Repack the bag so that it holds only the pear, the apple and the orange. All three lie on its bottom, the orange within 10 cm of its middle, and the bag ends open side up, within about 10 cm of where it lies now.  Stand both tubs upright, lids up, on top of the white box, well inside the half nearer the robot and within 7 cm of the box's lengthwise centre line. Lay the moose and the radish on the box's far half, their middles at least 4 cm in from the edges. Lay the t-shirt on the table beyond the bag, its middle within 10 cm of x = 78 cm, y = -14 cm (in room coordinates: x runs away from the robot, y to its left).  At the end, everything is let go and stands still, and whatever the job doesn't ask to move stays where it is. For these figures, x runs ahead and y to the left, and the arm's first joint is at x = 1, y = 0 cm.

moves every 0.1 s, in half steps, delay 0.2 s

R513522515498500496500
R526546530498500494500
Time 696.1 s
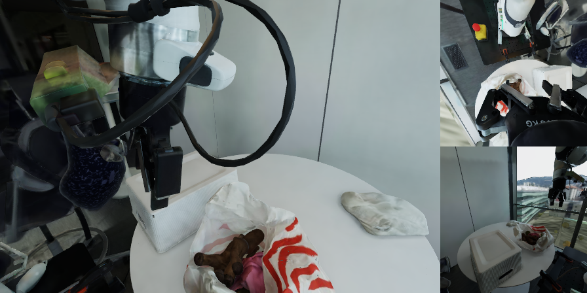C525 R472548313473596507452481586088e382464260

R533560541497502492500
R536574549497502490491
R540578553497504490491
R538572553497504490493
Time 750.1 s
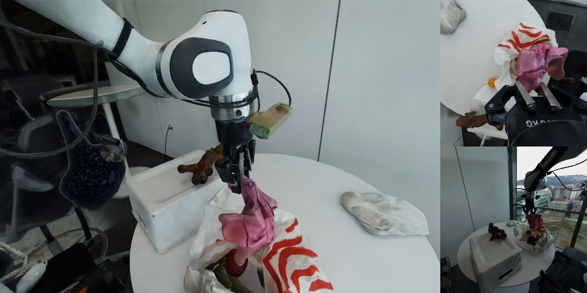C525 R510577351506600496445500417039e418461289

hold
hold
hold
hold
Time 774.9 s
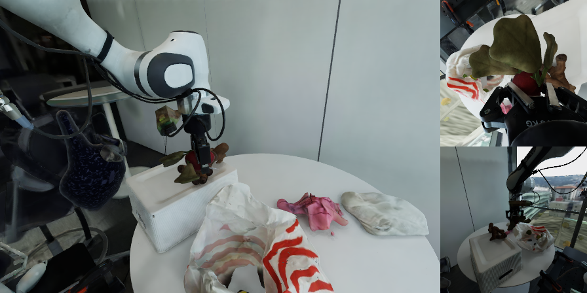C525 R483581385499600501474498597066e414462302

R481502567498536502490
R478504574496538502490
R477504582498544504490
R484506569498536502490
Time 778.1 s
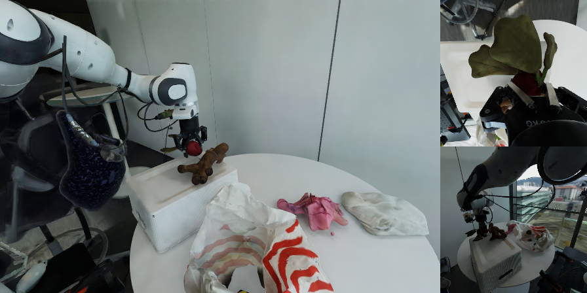C525 R468601443499600501578501562066e405496349

R502552520508498505490
R503552518508498505490
R503552518508498505490
R503546516506498506490
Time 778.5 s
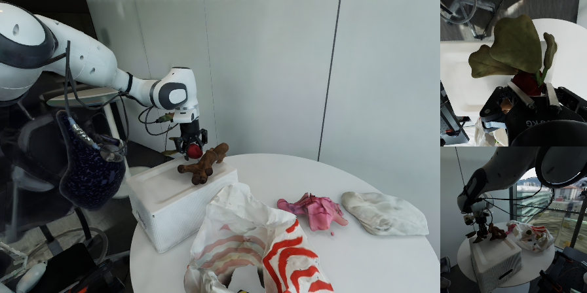C525 R468604444499600501579500562066e405497350

R501546516506498506490
R501544516506498506522
R501544514506498506522
R501544514506498506522
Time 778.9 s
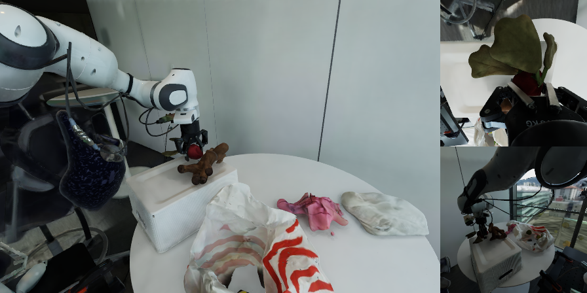C525 R468605444499600501579500562066e405498350

R501542514506498504515
R503534514504496502506
R503520510
R501506508
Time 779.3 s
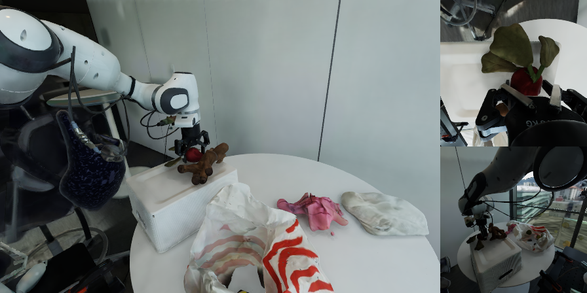C525 R468609445497600503579501562088e406499351

R500498506
R498494502
R498496500
R498498498
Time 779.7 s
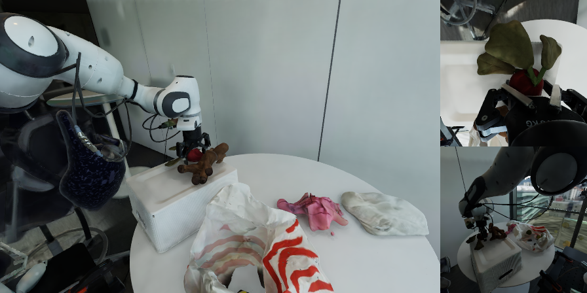C525 R469611446497600503578500563088e407501352

R498498496
R498498496
R498498496
R498498496
R498498496
R498498496
R498498496
R498498496
R498498496
R498498496
R498498496
R498498496
R498498496
R498498496
R498498496
R498498496
R498500496
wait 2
R500454498
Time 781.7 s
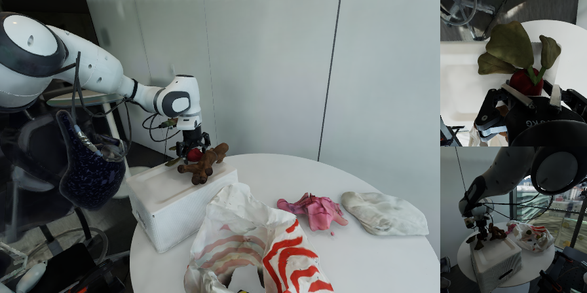C525 R469610446497600504578500563088e407501352

R500408496
R503370484
R504348470
R504372446498490500500
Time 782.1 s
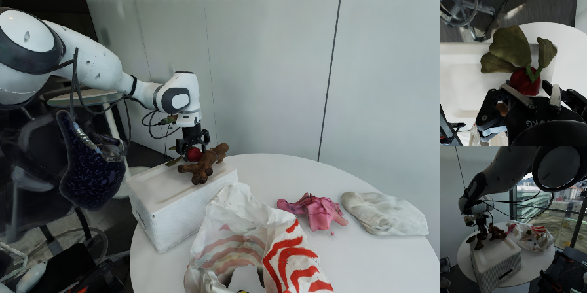C525 R469605447497600504577500563088e407498350

R504408424498478500500
R499454432496478500500
R498484420496472500500
R501498412496466498500
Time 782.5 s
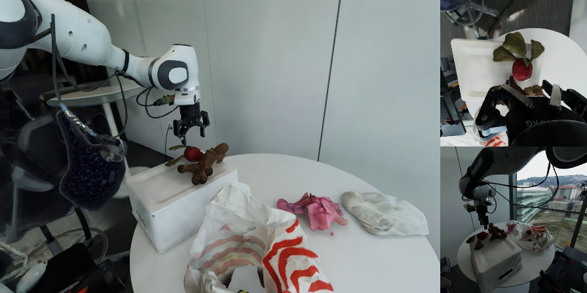C525 R470585441496600505573499568088e407487343

R505500418496468496500
R509498414500466494500
R511494411502464494500
R511492417502466494500
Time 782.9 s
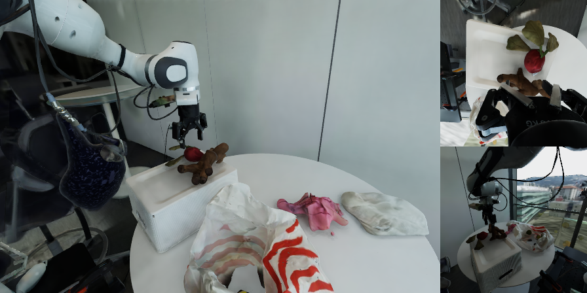C525 R470585429494600502562502579088e407480336

R511492413504464494500
R513490409504462494500
R513492417504466494500
R515492415504466494500
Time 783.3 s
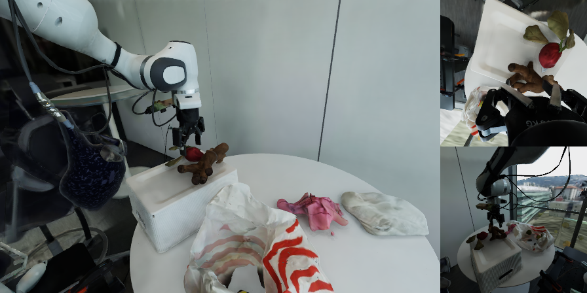C525 R471585417495600500546502589088e408474327

R517494413504464494500
R518494423504466494500
R524498422504464494500
R530502420504462494500
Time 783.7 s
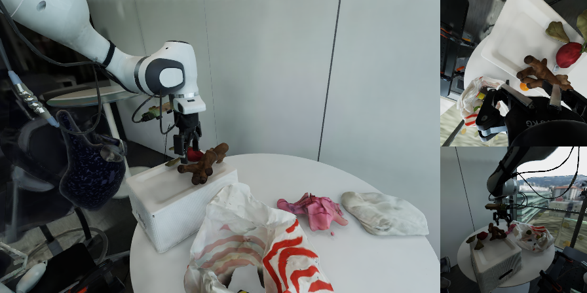C525 R472585403495600499528502596088e409468318

R533502432504468494500
R542508431506468494495
R550512428506464494495
R551512438504468494500
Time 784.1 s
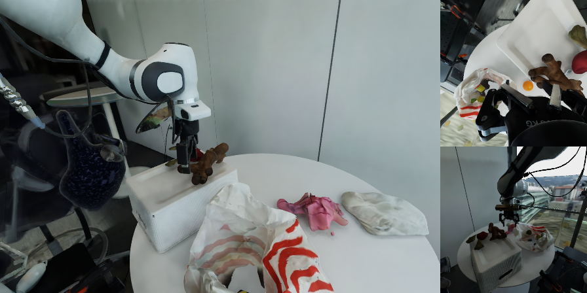C525 R473587391495600499509502600087e412464309

R557518436505468492500
R565522437505466492500
R563522445505470492500
R571526441503468492491
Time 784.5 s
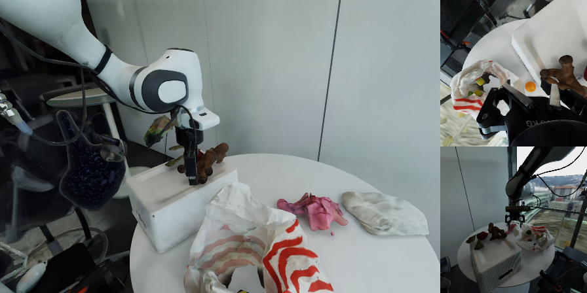C525 R477590381495600499491501600083e414463304

R575530442503466492491
R574528448503468492493
R581534444503468492500
R585540445503468492495
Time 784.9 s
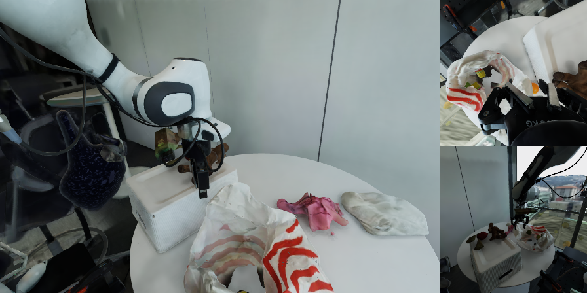C525 R483595372495600499472500596074e415463303

R582540450503472492495
R585544447501470492492
R584544451501470490495
R580544454501472490500
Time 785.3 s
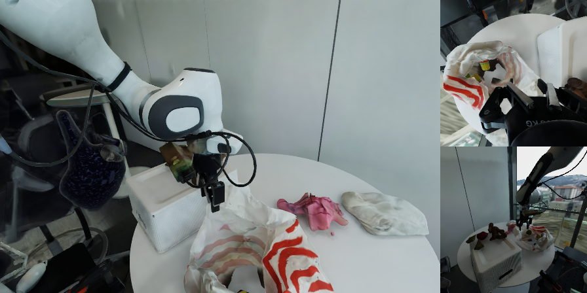C525 R489600363496600500455498589068e417463304

R569532469501480492500
R562528473501484492495
R560524479501486492495
R560520479501488492500
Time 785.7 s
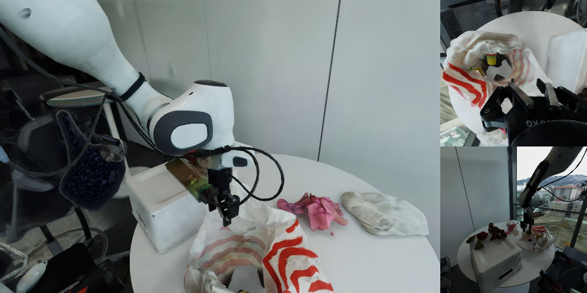C525 R495605356496600499442498581063e419465307

R560520481501490492500
R558516483501492492500
R555514486501494492500
R553514488501496492500
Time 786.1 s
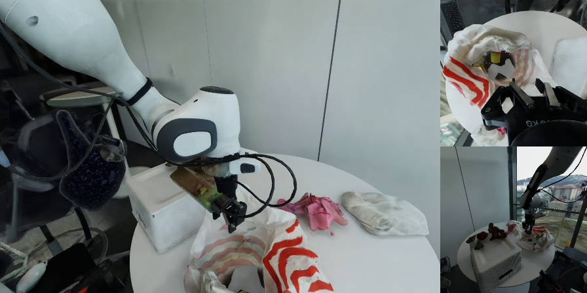C525 R498608352496600500435498576059e421466309

R553514490501496492500
R555514488499496492500
R553510492499498492500
R550508496499500492500
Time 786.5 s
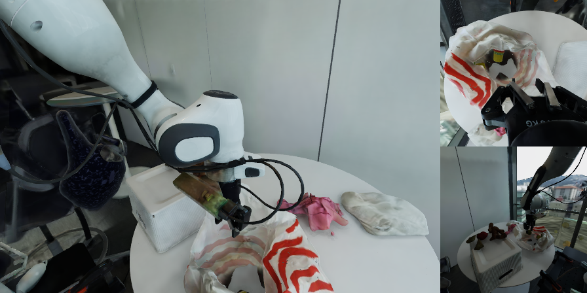C525 R499610350496600500432498573059e422467310

R548504500501502492500
R546504504501504492500
R546502504501504492500
R546502502501504492500
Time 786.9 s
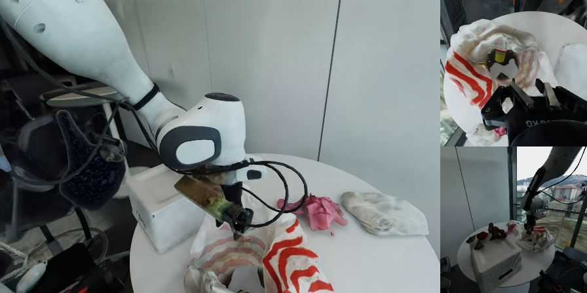C525 R500610349496600499430498571059e423467310

R540504501499504492500
R528504500
R514504501
R504502502
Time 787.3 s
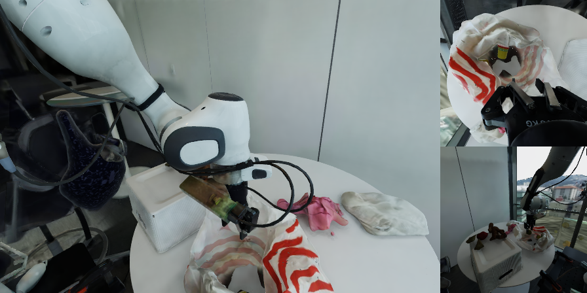C525 R504610349499600500431500572059e424468312

hold
R496496502
R496496502
R496496502
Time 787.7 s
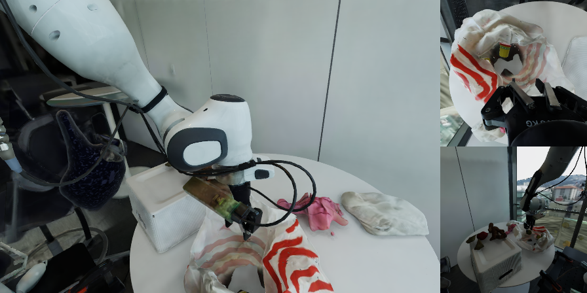C525 R506611349501600499431501572059e424469314

R496496502
R496496500
R496496502
R496496502
R496496500
R496496500
R496496500
R494498498
R494500498
R494502496
R496502496
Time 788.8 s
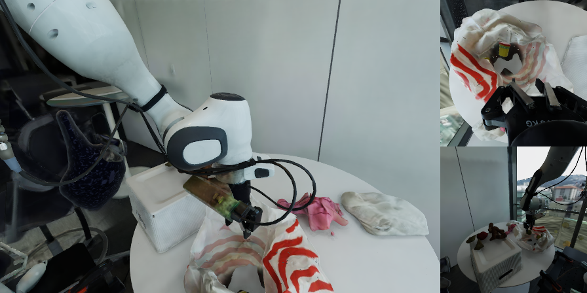C525 R506611350501600500431501573059e424469313

hold
hold
hold
hold
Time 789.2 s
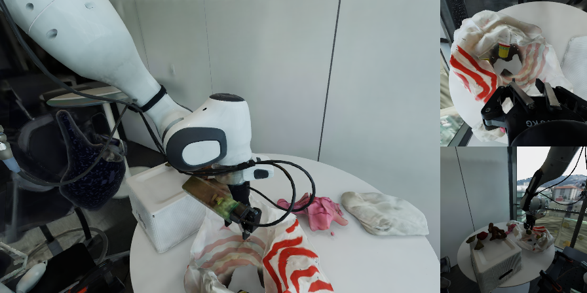C525 R506611349500600499432501573059e424469313

R496514476504506496500
R492530449507512491500
R487542431511516487500
R484548419513518485500
R483548416515518483500
R484546419513516483500
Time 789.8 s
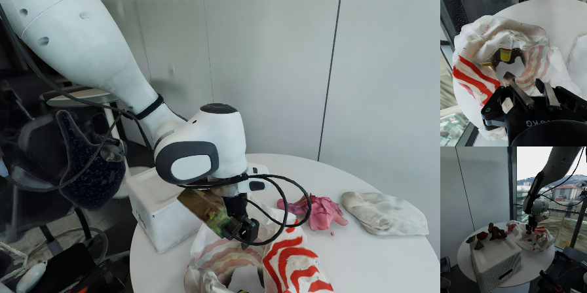C525 R505615343505600502437502577059e424468312

R486546419513514483500
R492542427511512485500
R495534439509510489500
R504528448507506491500
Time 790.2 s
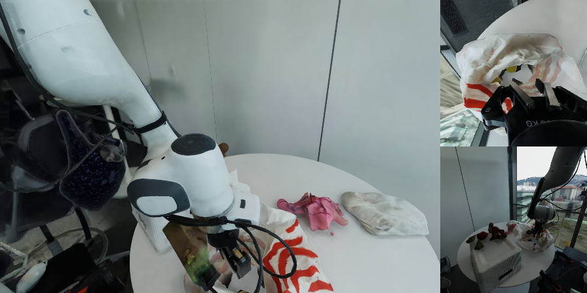C525 R501622332515599508445501584059e428469310

R503530460505504492500
R510546475504502494500
R517548489
R522564496500500498500
